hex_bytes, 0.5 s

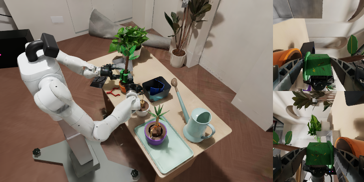R -54 935 972, -10 1 99, -1 100 -1, 68. L -106 935 1031, 100 0 -3, 0 -100 0, 68. Camera 1082, 0 74 67, 100 0 0

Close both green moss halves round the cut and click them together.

7E48188187F37F180A4E87DE7F48118008008004F3
